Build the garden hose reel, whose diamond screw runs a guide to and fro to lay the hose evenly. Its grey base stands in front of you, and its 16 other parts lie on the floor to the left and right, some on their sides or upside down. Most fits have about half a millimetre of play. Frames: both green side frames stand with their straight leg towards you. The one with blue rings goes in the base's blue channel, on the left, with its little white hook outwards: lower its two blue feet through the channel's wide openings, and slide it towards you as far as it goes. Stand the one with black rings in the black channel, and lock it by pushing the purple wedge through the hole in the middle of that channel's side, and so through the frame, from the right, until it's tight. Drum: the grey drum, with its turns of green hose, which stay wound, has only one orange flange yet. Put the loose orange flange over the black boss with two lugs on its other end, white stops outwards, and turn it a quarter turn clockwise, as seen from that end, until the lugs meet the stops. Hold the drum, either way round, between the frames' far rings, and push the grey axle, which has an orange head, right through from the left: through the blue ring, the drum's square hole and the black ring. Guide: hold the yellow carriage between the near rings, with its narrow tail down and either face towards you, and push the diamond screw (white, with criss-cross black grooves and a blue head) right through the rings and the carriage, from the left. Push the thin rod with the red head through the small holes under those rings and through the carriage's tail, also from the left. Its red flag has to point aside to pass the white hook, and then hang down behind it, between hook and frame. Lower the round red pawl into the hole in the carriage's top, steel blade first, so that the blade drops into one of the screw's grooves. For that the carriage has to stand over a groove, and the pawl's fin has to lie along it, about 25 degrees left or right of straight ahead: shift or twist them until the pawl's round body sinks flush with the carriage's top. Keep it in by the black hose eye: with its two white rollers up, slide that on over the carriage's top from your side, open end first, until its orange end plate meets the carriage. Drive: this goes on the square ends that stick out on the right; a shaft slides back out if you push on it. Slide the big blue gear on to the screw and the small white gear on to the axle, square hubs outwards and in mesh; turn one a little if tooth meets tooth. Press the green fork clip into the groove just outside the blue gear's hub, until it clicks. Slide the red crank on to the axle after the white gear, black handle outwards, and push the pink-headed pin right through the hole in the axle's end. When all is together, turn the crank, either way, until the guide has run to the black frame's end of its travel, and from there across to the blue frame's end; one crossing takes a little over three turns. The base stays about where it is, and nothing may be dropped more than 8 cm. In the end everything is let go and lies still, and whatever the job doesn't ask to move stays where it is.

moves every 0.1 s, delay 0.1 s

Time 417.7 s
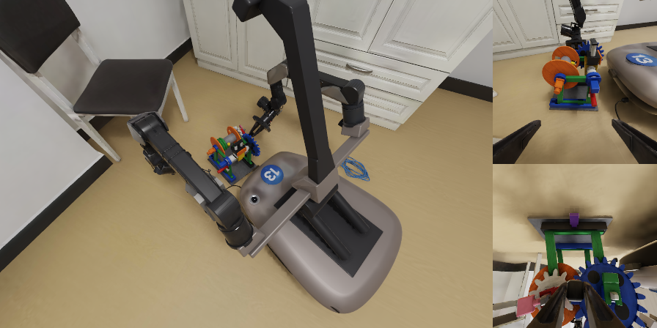C557 R508722442434541438567497426020 L445705381551571549569501428095

R500511505
R500511506
R499511506
R499511506
R499511506
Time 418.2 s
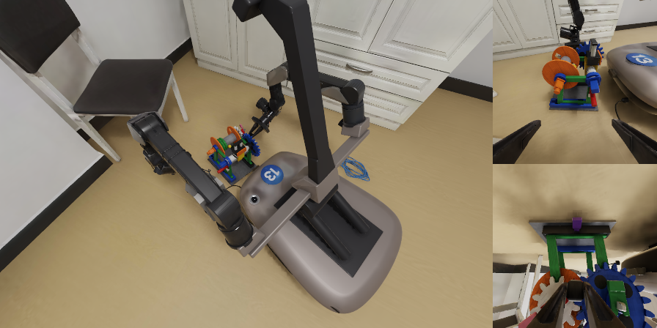C557 R506725444434542438567497426020 L445705381551571549569501428095

R500511506
R500510506
R499508507
R498508507
R498508508
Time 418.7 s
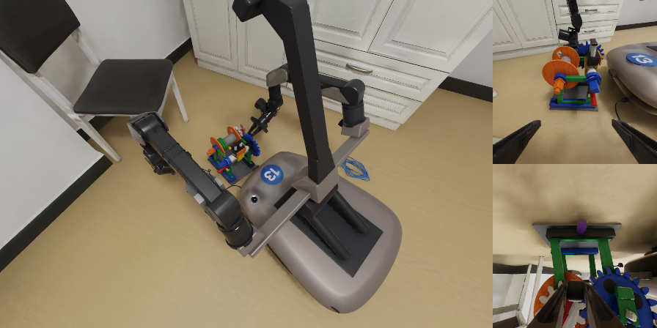C557 R504728446434542438567497426020 L445705381551571549569501428095

R498508508
R498507507
R498507507
R498506507
R499505508
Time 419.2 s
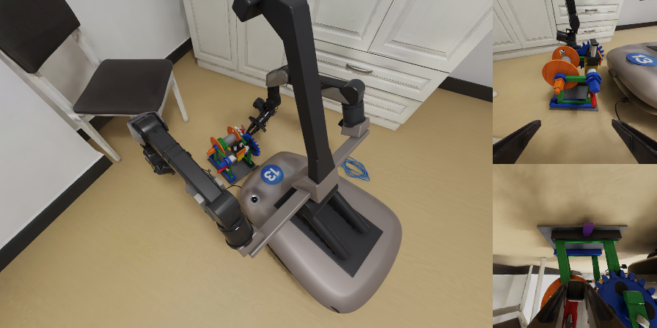C557 R502729448434542438567497426020 L445705381551571549569501428095

R498504508
R498504508
R497504508
R497504508
R498504508
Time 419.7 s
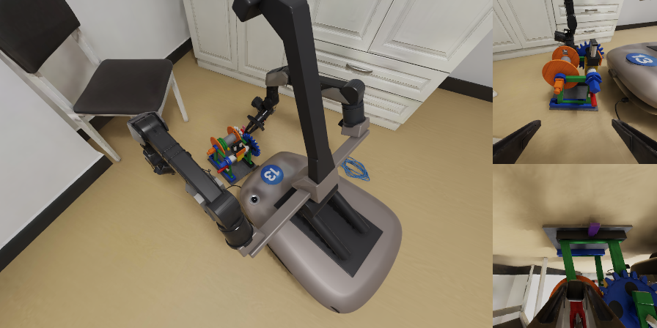C557 R500729451434542438567497426020 L445705381551571549569501428095

R499503507
R499502507
R499501507
R498500508
R498500508
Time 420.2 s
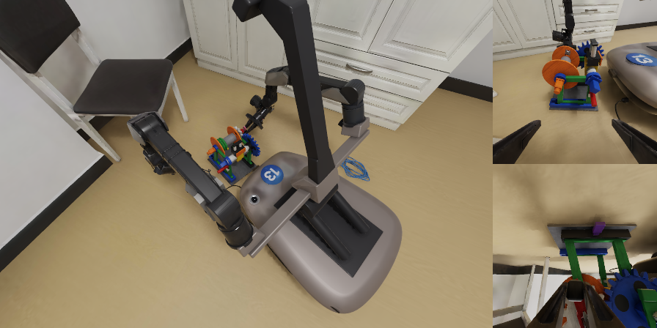C557 R498728453434542438567497426020 L445705381551571549569501428095

R497500508
R497499509
R498500508
R498499508
R498497508
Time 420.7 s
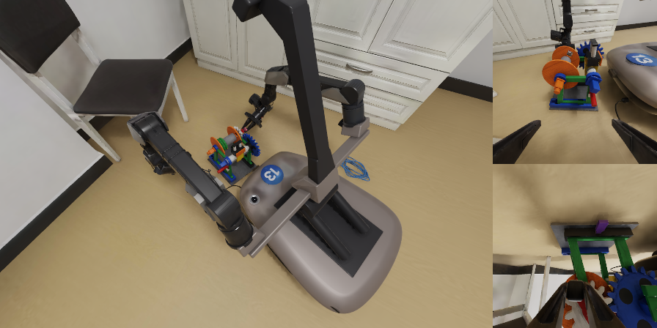C557 R497727455434542437568496426020 L445705381551571549569501428095

R497495508
R497494508
R497494509
R497494509
R497494508
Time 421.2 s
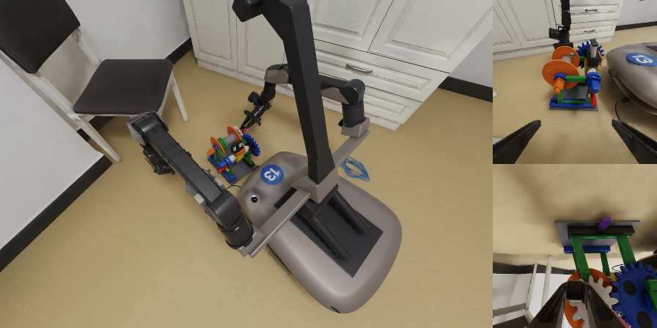C557 R495724457434542438567496426020 L445705381551571549569501428095

R498494506
R498493505
R499492504
R499492503
R499492503
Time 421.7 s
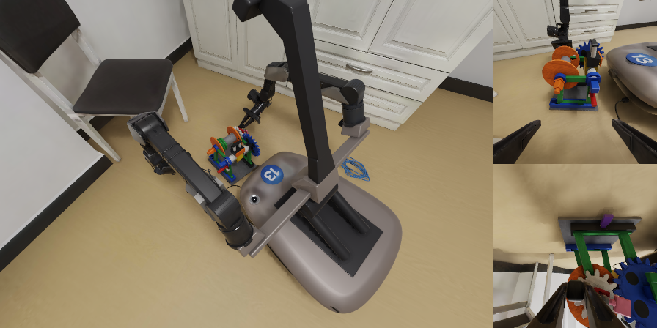C557 R494721458434542438567497426020 L445705381551571549569501428095

R499493503
R499493503
R499495502
R500495501
R501494501
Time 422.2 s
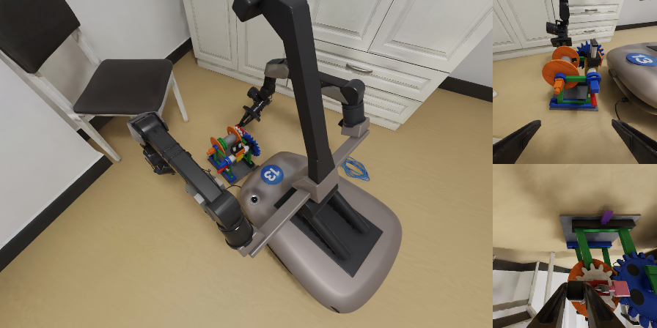C557 R494718458433543439567498426020 L445705381551571549569501428095

R501492501
R501492500
R501492500
R501493499
R501493500
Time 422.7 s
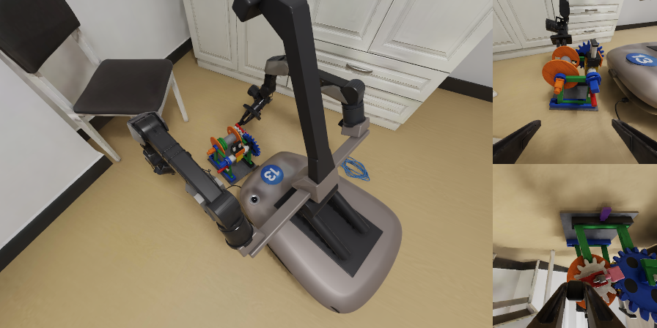C557 R494714458433543439567498426020 L445705381551571549569501428095

R502494499
R502494498
R503494497
R503494497
R504494497
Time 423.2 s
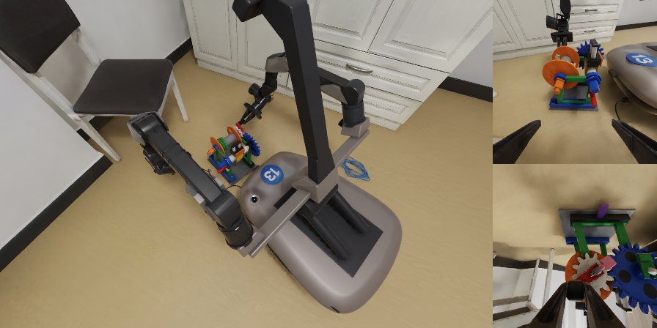C557 R496711457433543439567498426020 L445705381551571549569501428095

R504494496
R503495496
R504496496
R505497496
R505497495
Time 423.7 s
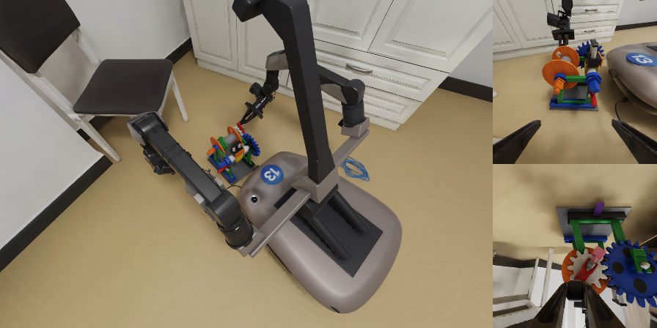C557 R497709455433543439567498426020 L445705381551571549569501428095

R505497494
R506497494
R506498494
R505498494
R505500494
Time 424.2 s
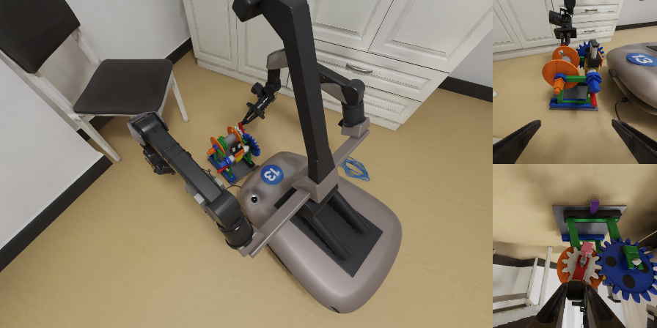C557 R499707452433543439567498425020 L445705381551571549569501428095

R506501494
R507501493
R507502492
R507502493
R507503493
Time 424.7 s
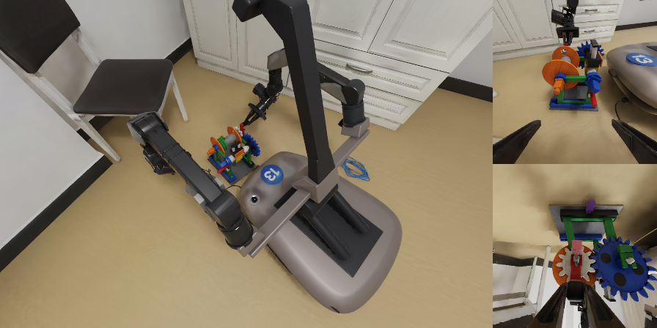C557 R501707450433543439567499425020 L445705381551571549569501428095

R507503492
R507504493
R507505493
R507506493
R507508492
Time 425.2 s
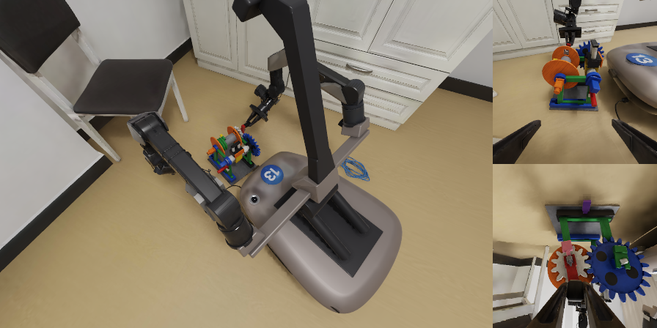C557 R503707448433543440567500425020 L445705381551571549569501428095

R508508492
R508509492
R509510491
R508509492
R508510492498499498490
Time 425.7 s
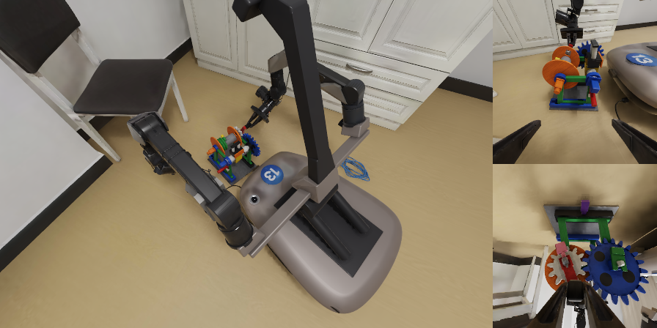C557 R505708446432542440567500425020 L445705381551571549569501428095

R507511493
R507512493
R508513492
R508514493
R507514493
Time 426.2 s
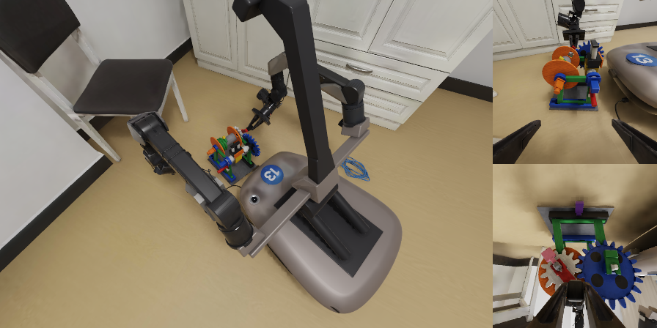C557 R507711444433541438567499426020 L445705381551571549569501428095

R507513493
R506513495
R505513497
R505514498
R505514499501501498490
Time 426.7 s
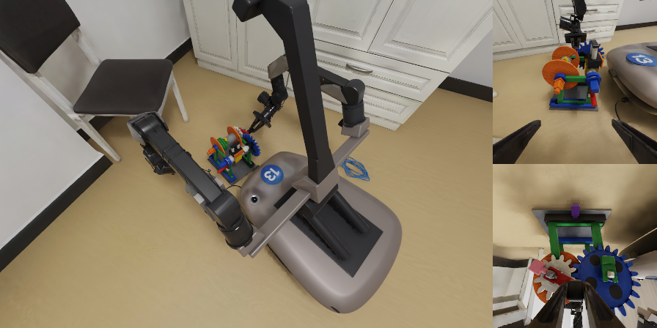C557 R508714442433541438567498426020 L445705381551571549569501428095

R505514500
R505514501
R505515501
R504515502
R503514503
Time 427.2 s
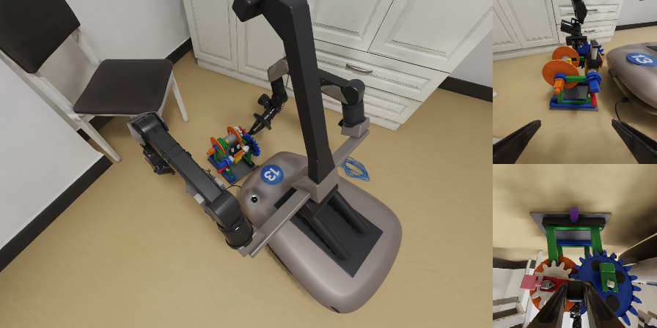C557 R508718442433541438567498426020 L445705381551571549569501428095

R502514503
R502514503
R502514503
R502513504
R502512503
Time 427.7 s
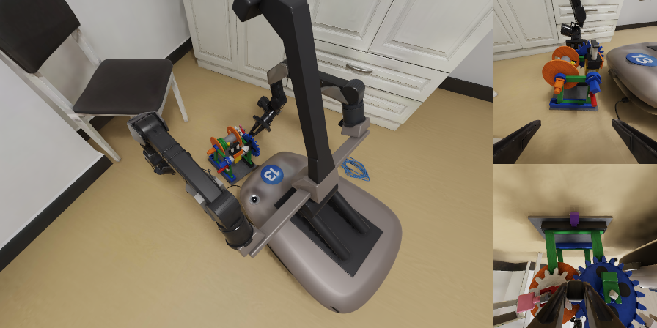C557 R508721442433541438568498426020 L445705381551571549569501428095

R501512504
R500512505
R500512505
R500511506
R499511506
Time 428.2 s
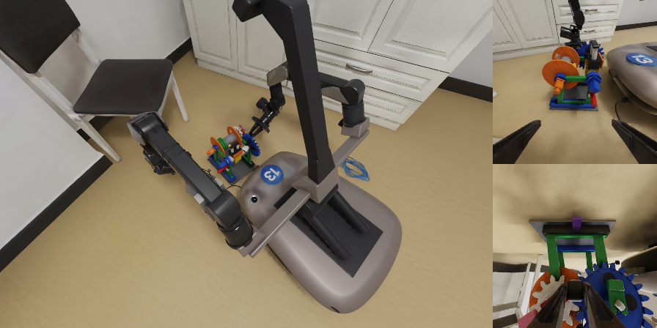C557 R507725443434542438568498426020 L445705381551571549569501428095

R499511506
R500510506
R499509506
R499508507
R498508507
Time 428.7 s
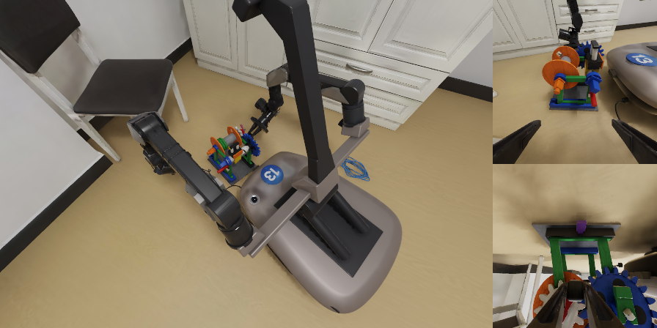C557 R505727445434542438567498426020 L445705381551571549569501428095

R498508508
R498508508
R498508508
R498507507
R499506507
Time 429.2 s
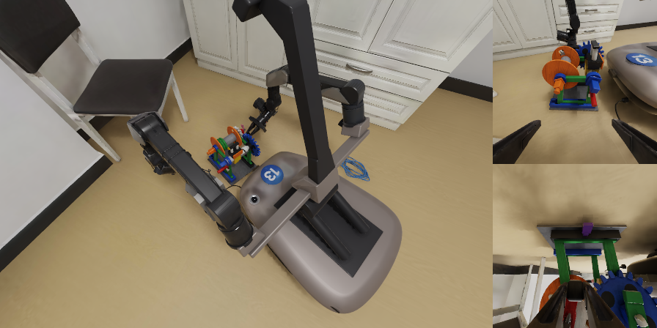C557 R502729448434542438567498426020 L445705381551571549569501428095

R499505507
R498504508
R498504508
R498504508
R497504508
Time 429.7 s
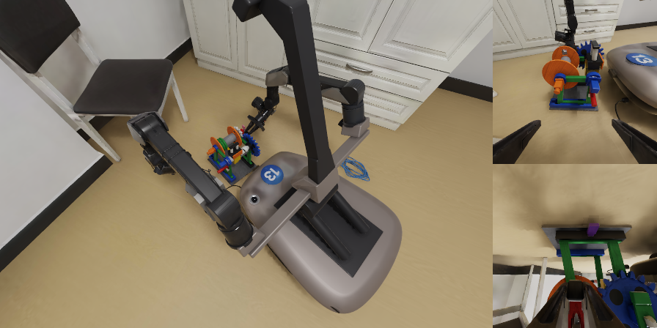C557 R500729450434542438567498426020 L445705381551571549569501428095

R497504508
R498502508
R499502507
R499501507
R498500508
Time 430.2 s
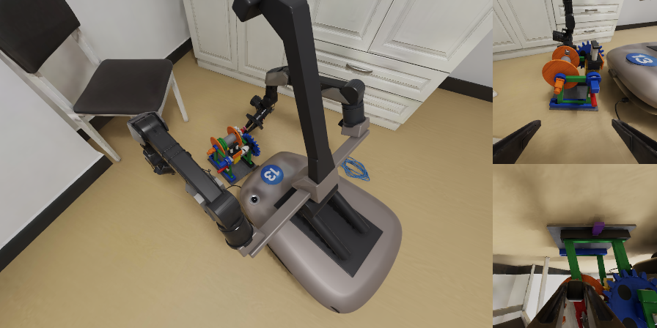C557 R498728453434542438567497426020 L445705381551571549569501428095

R498500508
R497500508
R497499509
R497499508
R498498508
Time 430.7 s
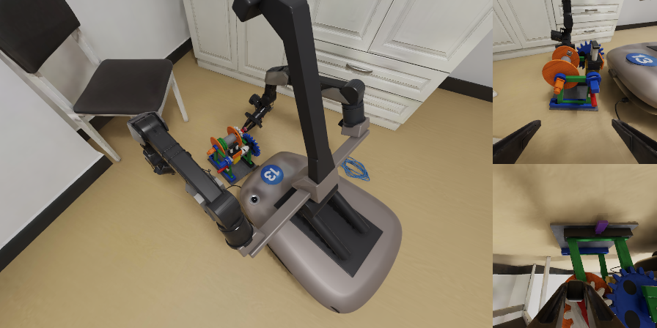C557 R497727454434542437568496426020 L445705381551571549569501428095

R498496508
R497495509
R497494509
R497494508
R497494508
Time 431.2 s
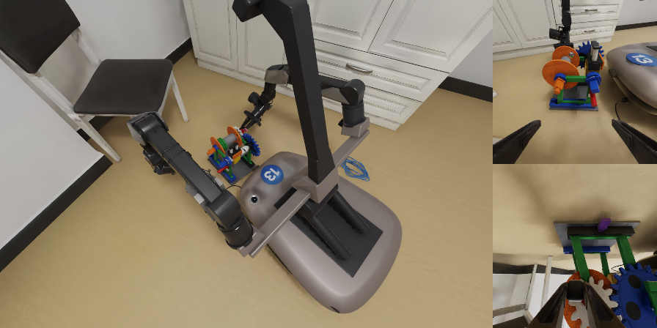C557 R495724456434542438567497426020 L445705381551571549569501428095

R498494508
R498494506
R499493504
R499492503
R499492504
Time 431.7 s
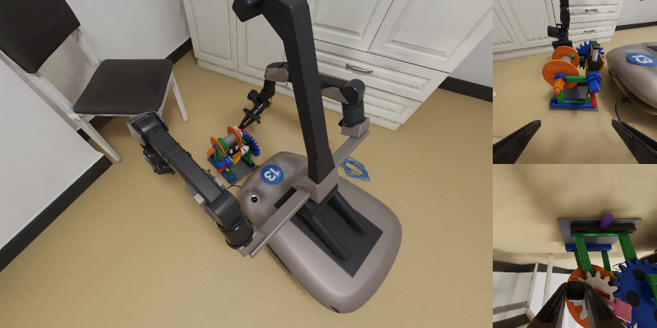C557 R494721458434542438567498426020 L445705381551571549569501428095

R499492504
R499493503
R499493503
R499495502
R500495501
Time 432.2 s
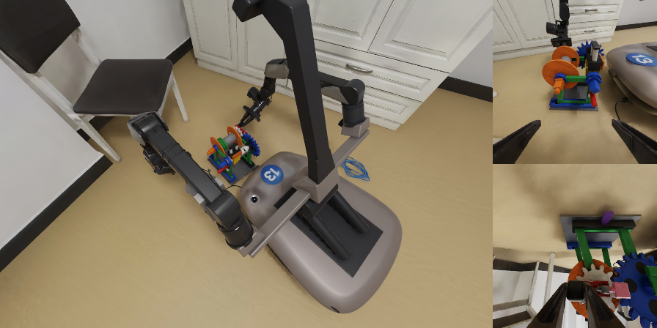C557 R494718458433543439567498426020 L445705381551571549569501428095

R501494500
R501493500
R501492500
R501492500
R501492499
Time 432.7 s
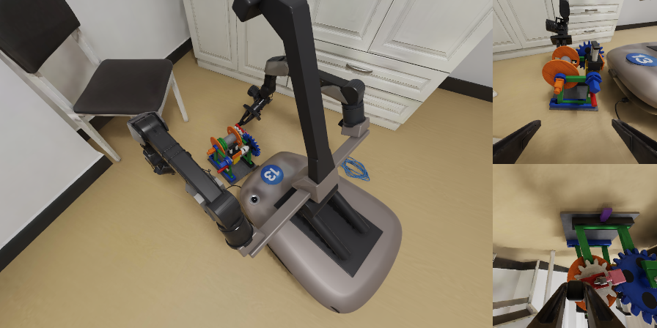C557 R494714458433543439567498426020 L445705381551571549569501428095

R501494500
R502494499
R503494498
R503494497
R503494497
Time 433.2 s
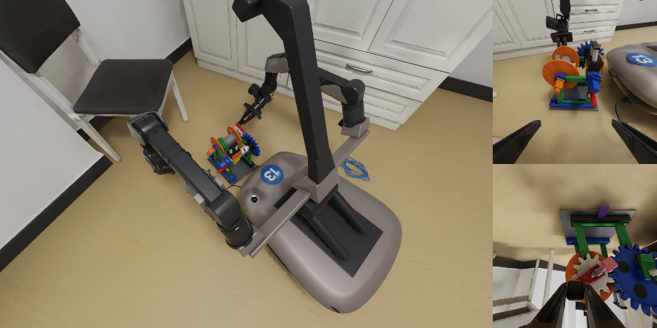C557 R495711457433543439567498426020 L445705381551571549569501428095

R504494496
R504494496
R504495496
R504496496
R504497496
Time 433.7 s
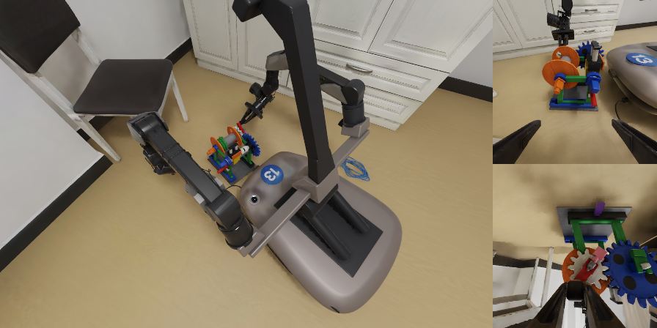C557 R497709455433543439567498426020 L445705381551571549569501428095

R505498495
R505498495
R506498494
R506498494
R506498494
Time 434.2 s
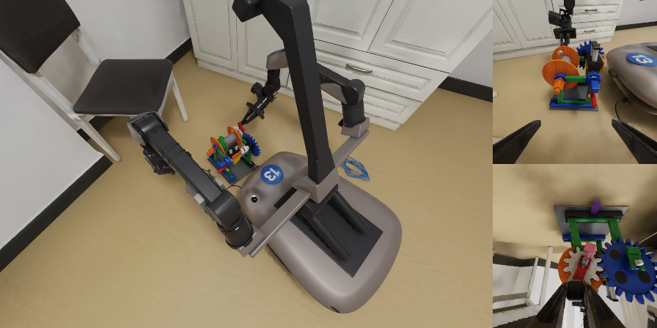C557 R499707453433543439567499426020 L445705381551571549569501428095

R506500494
R506501494
R506502493
R507502493
R507502492
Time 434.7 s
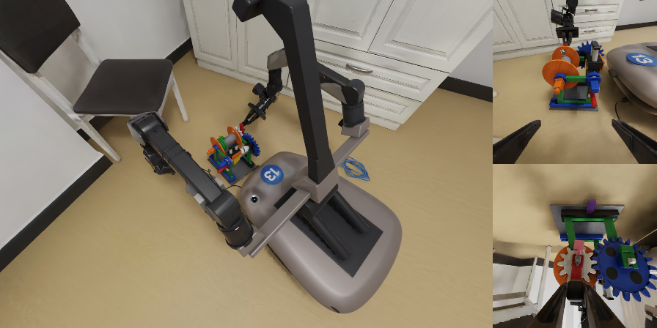C557 R501707450433543439567499425020 L445705381551571549569501428095

R507503492
R507503493
R507505493
R507506493
R507507493
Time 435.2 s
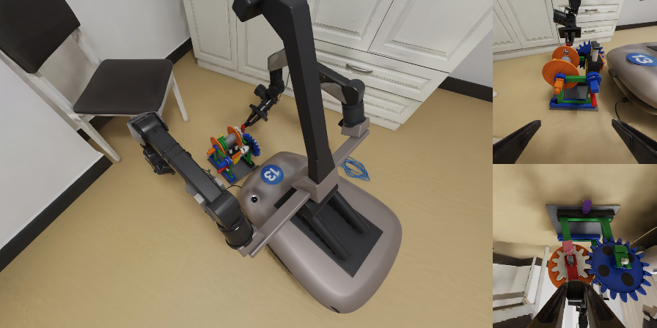C557 R503707448433543440567500425020 L445705381551571549569501428095

R507508492
R508509492
R509510491
R509510490498499497490
R508510491498499497490
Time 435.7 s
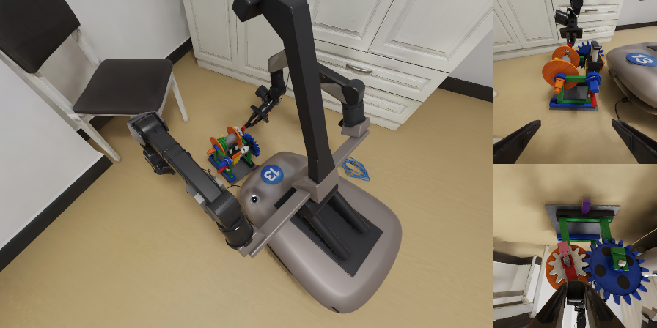C557 R504708446432542440567501425020 L445705381551571549569501428095

R506509494
R505507496
R504507496
R504507496
R504507496
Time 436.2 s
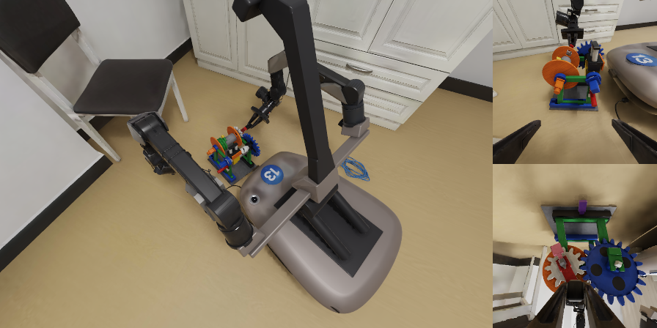C557 R505708446433542439567499426020 L445705381551571549569501428095

R504505497
R503505497
R503505498
R502504498
R501503499
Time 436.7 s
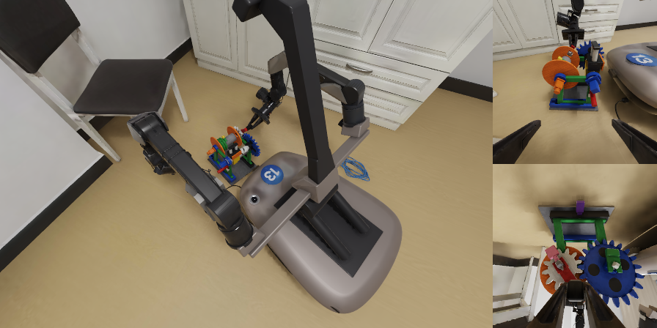C557 R506710444434542438567498426020 L445705381551571549569501428095

hold
hold
hold
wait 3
R500499501500501500528
R500499501500500500528
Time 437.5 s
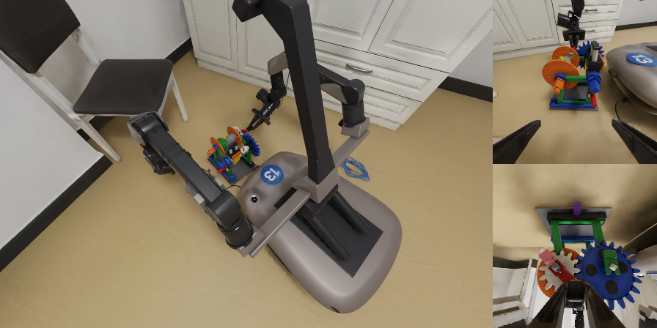C557 R506710444434543438567497426023 L445705381551571549569501428095

R500499501500500501522
R500499501500500500505
hold
hold
hold
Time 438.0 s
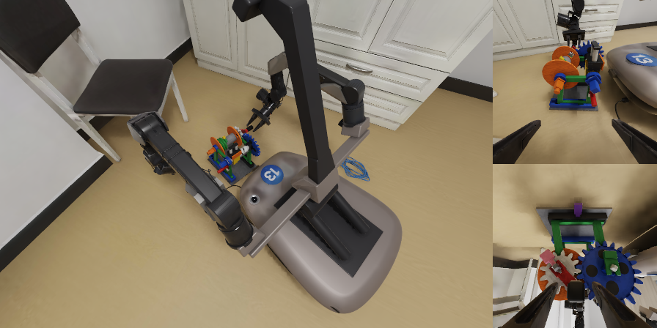C557 R507710444434543438568497426045 L445705381551571549569501428095

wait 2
R506497507
R512493514
R514490518
R514490520
R512491516
R509493513
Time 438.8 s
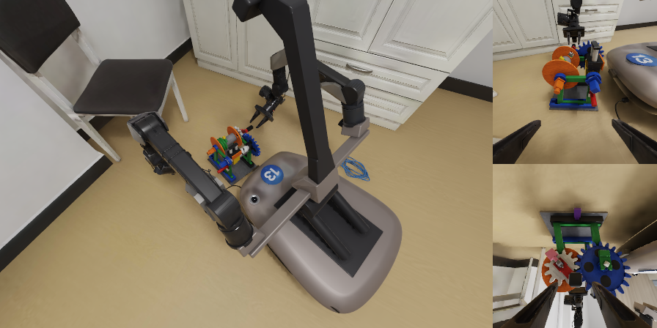C557 R512706450434543438568498427045 L445705381551571549569501428095

R507495509
R506496507
R506496506501501501500
R506496507
R506496506
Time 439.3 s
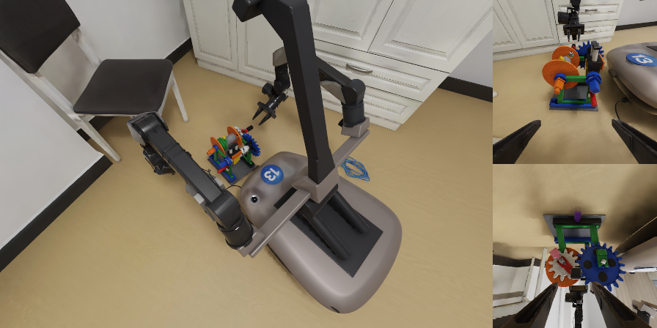C557 R515705452434542438568498426045 L445705381551571549569501428095

R506495507
R504496505
R502498503
hold
hold
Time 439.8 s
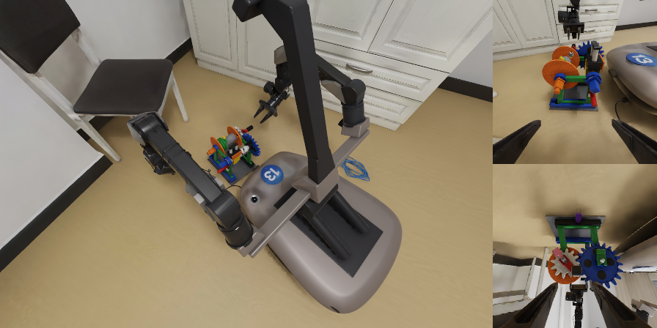C557 R516704453434543438567499426045 L445705381551571549569501428095

hold
hold
hold
hold
hold
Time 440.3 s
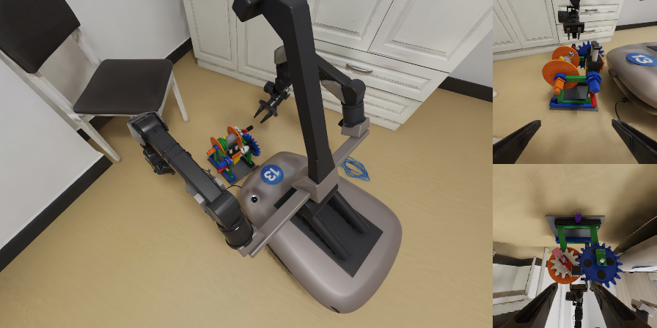C557 R516704454434543439567498426045 L445705381551571549569501428095

hold
hold
hold
hold
hold
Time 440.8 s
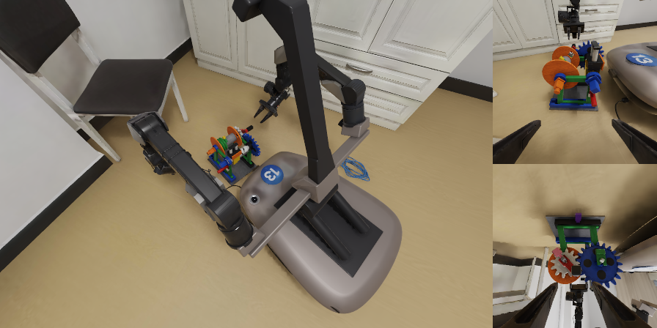C557 R516704454434543439567498426045 L445705381551571549569501428095

done
